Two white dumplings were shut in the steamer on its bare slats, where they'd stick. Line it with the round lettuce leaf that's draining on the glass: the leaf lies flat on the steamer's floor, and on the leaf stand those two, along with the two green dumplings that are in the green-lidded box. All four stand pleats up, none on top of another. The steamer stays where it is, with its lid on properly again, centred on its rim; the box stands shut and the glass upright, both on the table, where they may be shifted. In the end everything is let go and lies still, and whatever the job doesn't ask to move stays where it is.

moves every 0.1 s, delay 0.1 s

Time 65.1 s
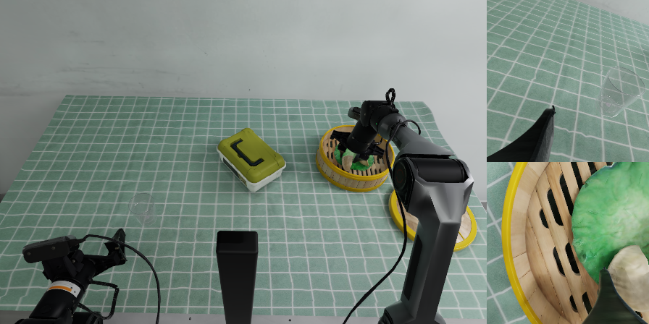C549 R578674403501596527589511457034 L424654328498539592597477511100

R502492498
R501480497
R500464495501500500500
R500449495503500500500
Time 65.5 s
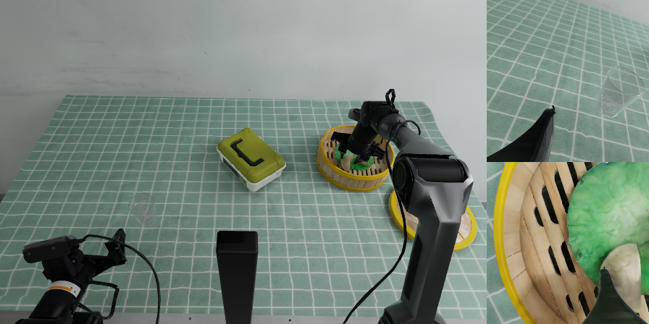C549 R578672402502597525589510456034 L424654328498539592597477511100

R500448495505500500505
R500455495504500500505
R500472496
R500484498
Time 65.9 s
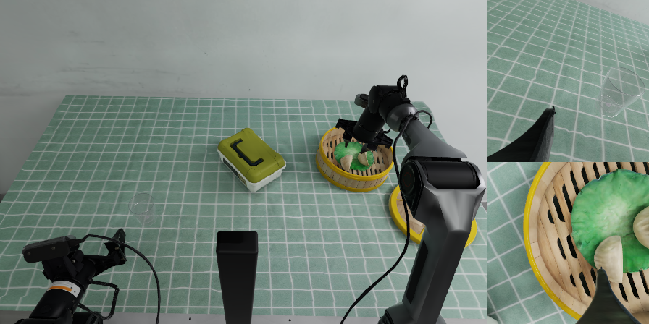C549 R579659401502596529589512457038 L424654328498539592597477511100

R500490499
R500491499
R499492499
R499492499
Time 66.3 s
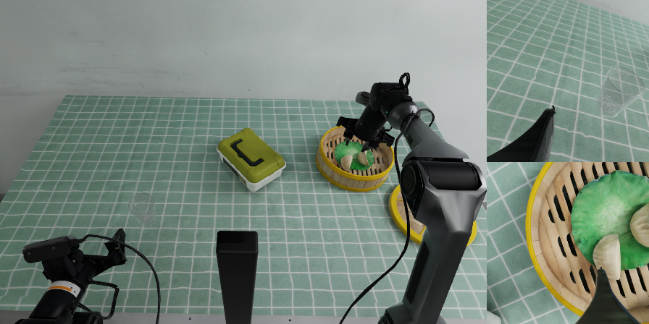C549 R579658401502596529589512456038 L424654328498539592597477511100

R499492500
R499494500
R499497500
hold
